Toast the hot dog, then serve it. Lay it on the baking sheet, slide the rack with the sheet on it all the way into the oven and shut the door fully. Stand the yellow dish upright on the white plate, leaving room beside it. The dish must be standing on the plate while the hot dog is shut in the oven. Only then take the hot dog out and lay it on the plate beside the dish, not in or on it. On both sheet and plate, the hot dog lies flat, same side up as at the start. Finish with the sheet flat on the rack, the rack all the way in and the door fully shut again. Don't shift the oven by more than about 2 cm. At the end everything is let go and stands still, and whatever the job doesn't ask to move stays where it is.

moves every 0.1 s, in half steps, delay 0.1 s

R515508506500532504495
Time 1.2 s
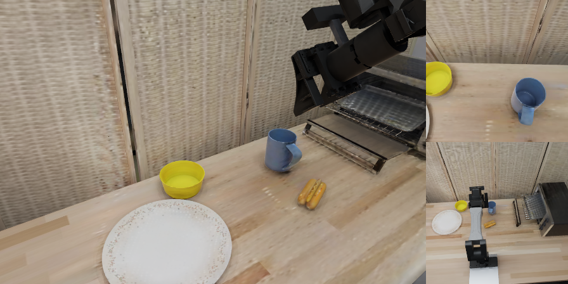C531 R551558388459568561583499556073

R531514515502564508495
R537538503500586512500
R542564487498598512500
R540586470492596509500
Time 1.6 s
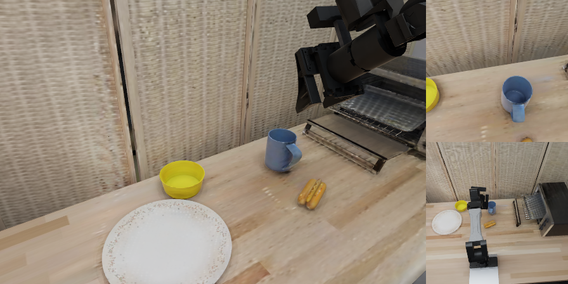C531 R554559388473566571594502534067

R539592463491594508500
R539596455489590507500
R541602452486588504500
R538610448484586500500
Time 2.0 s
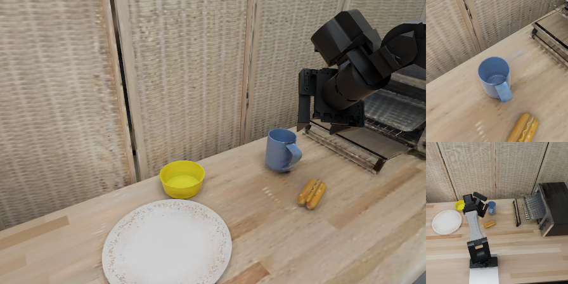C531 R556570382499567574599510493067

R538610445482582499500
R535602446482574495500
R533594450483564493500
R523574463485538487500
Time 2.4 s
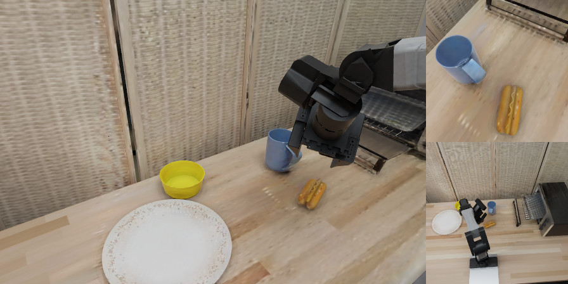C531 R558584376523574564590509458067

R513556473486516485500
R512534484489504487500
R510522487493500489500
R511516488493500492500
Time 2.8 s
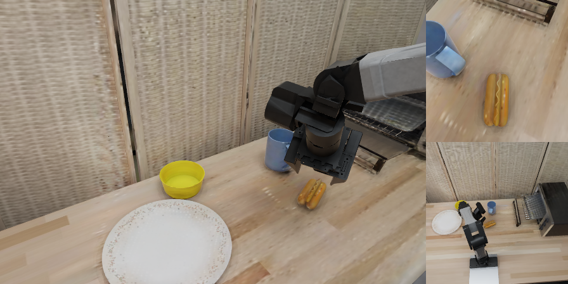C531 R558591373531576557585504448067

R511514488495500493500
R510514487495500493500
R510514487495500493500
R510514490495500493500
R509512492495500493500
R508510493497500494500
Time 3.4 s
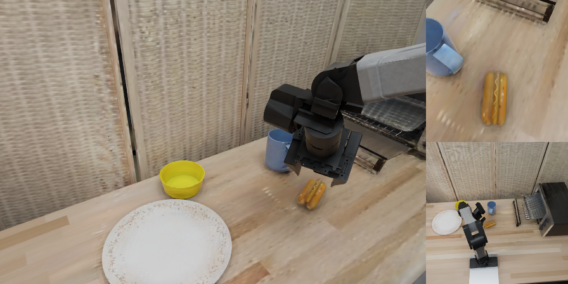C531 R559592372533576556586502448067

R507506495
R504502498
hold
hold
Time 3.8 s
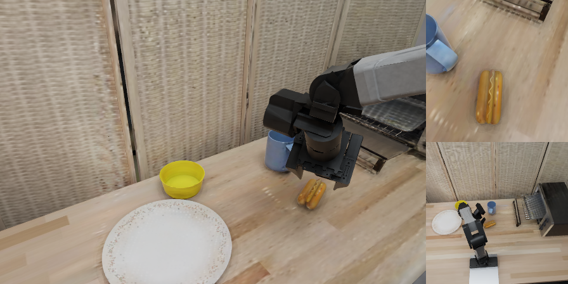C531 R560593371535576555586499448067

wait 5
R490508529504498505507
R482516556507496508507
R489526576508498509505
R498534584507502508500
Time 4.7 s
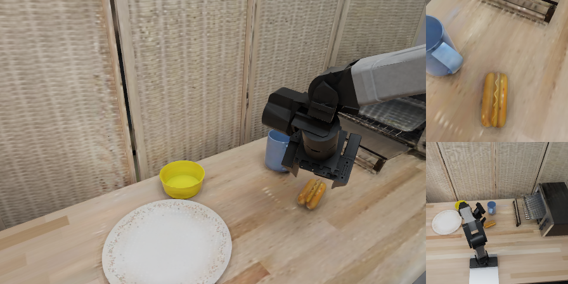C531 R559594375533575557586501449073

R507540577504504505500
R506544570504504505500
R506548554
R507548541502500505500
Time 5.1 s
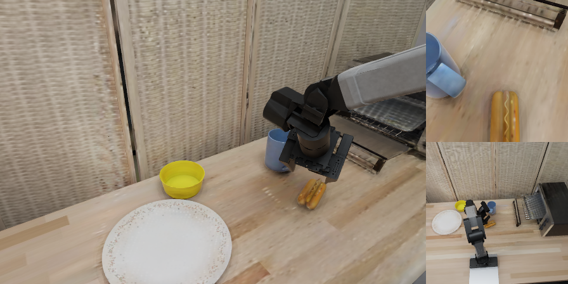C531 R561600385535574557583503445073

R506546533
R503548531502498505500
R504550530501498507500
R503552527499498506500
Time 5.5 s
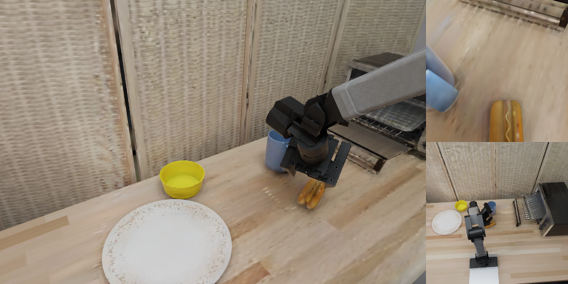C531 R564607390536574557583503444073

R514552515495500502500
R522552501489500499500
R517538498491500500500
R510522499495500502500
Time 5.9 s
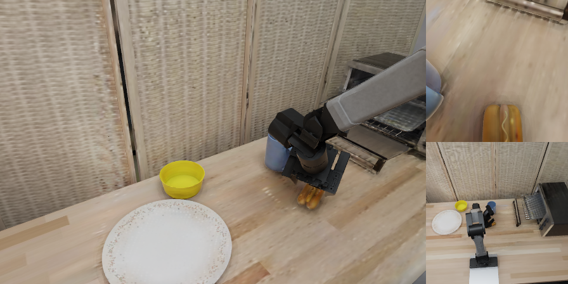C531 R567615391539574555582499443073

R498510503497498505493
R497506505499498506493
R498506503497498505487
R499506502497498505487
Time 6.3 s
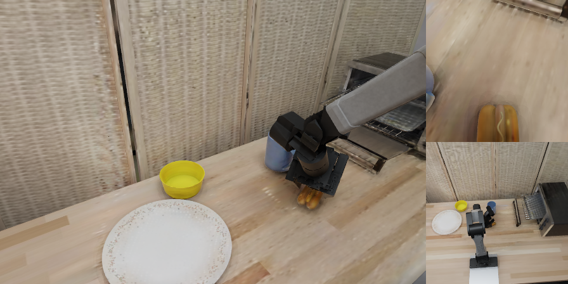C531 R568616391539575554582499443063

R499504502498500503493
R497504501498500503487
R498502499499500502487
R500502500500500500487
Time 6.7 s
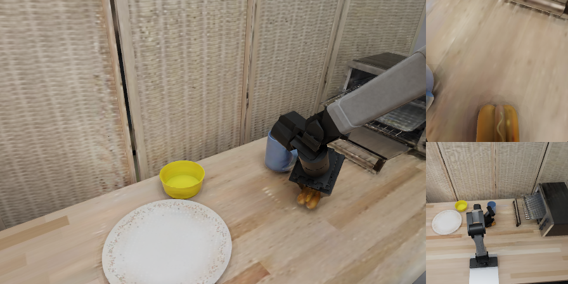C531 R567617391537576553582500443045

R500502500498500499487
R500502500500500500493
R500500500498500499493
R501500498498500499493
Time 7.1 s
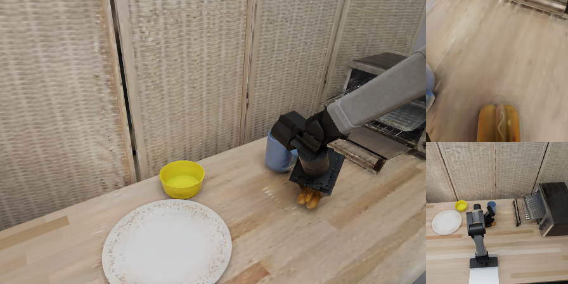C531 R567617391537576554582500443044

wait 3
R519482474487500490490
R540464449476500482490
R543418444472498480490
R539374451478496483490
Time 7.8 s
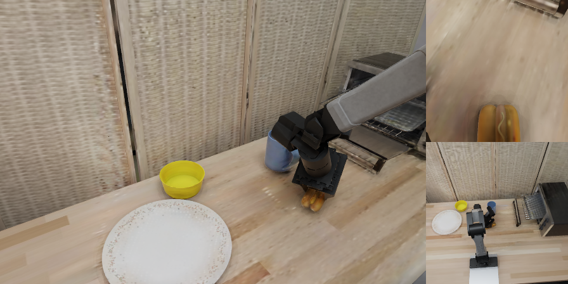C531 R570616387541578548582491444044

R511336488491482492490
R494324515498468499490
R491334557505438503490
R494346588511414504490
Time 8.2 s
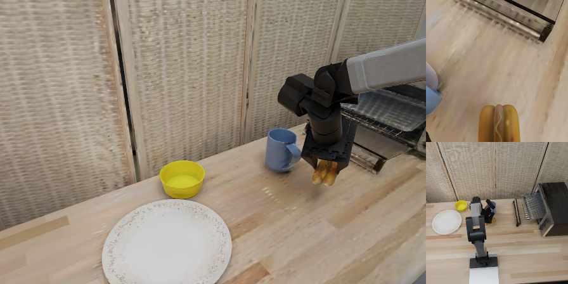C531 R570593388538579549587488452033

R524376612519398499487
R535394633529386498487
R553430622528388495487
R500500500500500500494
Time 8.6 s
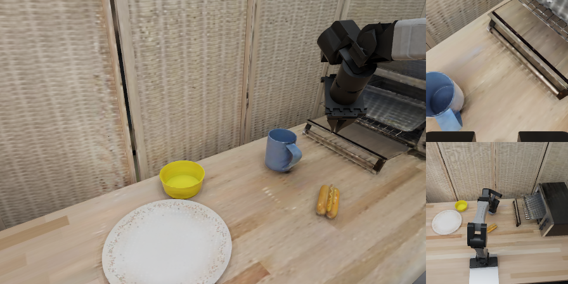C531 R577577404512578562599493489012

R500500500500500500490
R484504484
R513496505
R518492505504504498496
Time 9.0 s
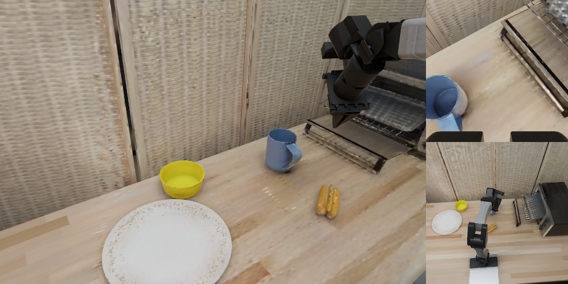C531 R578577406508578562600494495002

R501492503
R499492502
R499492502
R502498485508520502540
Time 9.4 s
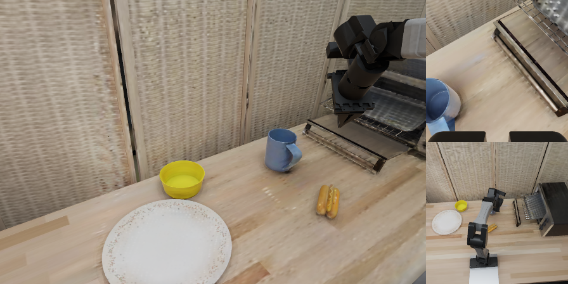C531 R580577407509578562600494494000

R504506465512540507540
R500522422513556510540
R499532392515566511539
R494538368515566511522
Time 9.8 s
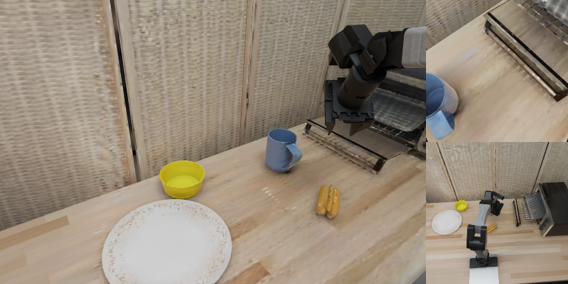C531 R579581399516577562598496480051

R496544357513566510511
R493546363510554506500
R492544372509542505500
R486534403504518500500
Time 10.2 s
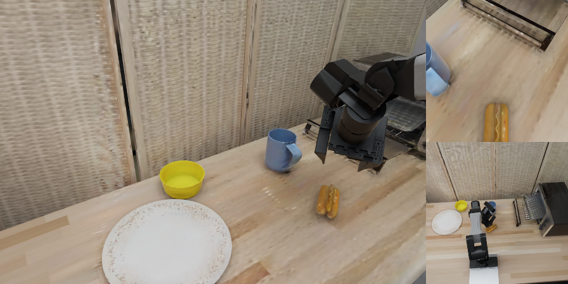C531 R573588377526576560592500460068

R481526432499498497500
R491510467
R501502487
R509500496
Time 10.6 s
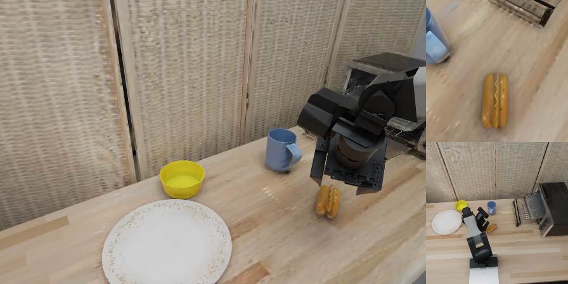C531 R569592366525576560592499462068

R511500497
R511500497
R511500497
R511500497
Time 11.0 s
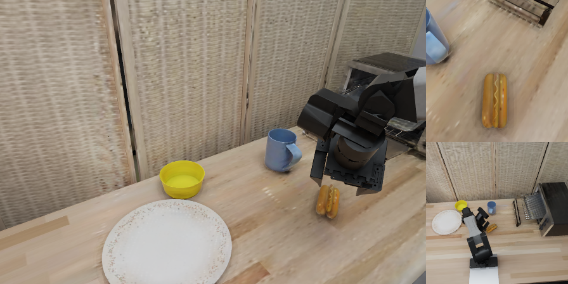C531 R569593366526576560592499461068

R505498498
R503496499
hold
hold
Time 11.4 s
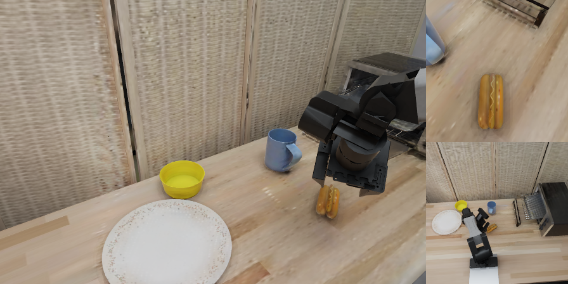C531 R570593366527575560592498460068

hold
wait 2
R475508536507492508506
R452518572513484517506
R460538595513486517505
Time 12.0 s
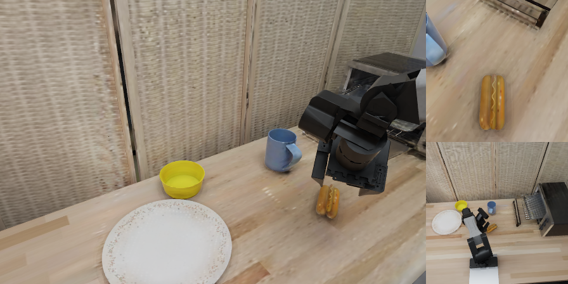C531 R569593367526575561592500461071

R472554602511490513500
R489560581505494507500
R497560563502496505500
R498550549502498505500
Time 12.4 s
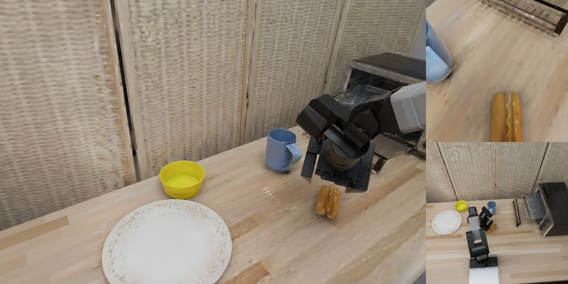C531 R569602379524573564592503461073

R500548541502498505500
R499546538502496505500
R500546537502496505500
R511550522495498502500
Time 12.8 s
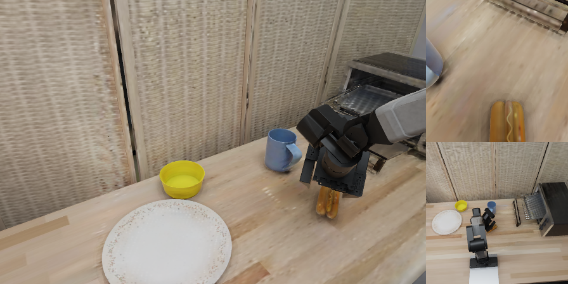C531 R572609383525573563592503460073

R518554508489502499500
R512540502491500500500
R505524503493498501500
R497510505498498503493
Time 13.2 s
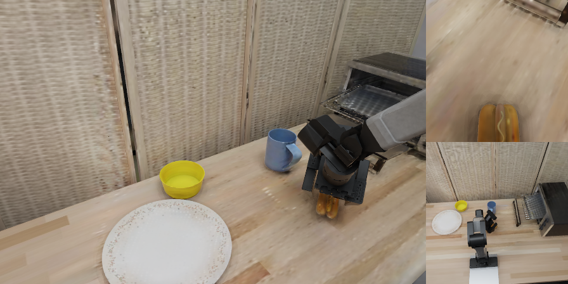C531 R575616384528575560591499458073

R493506508498498503493
R493506508498498503487
R494506506498498503487
R496506507498498503493
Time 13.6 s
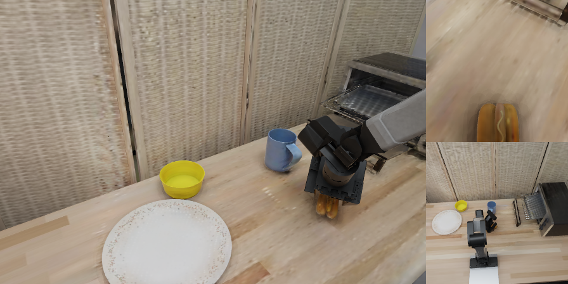C531 R575617384528575560591499459055

R496502507501498503487
R495500504501498503487
R496500502500500500487
R500500500500500500487
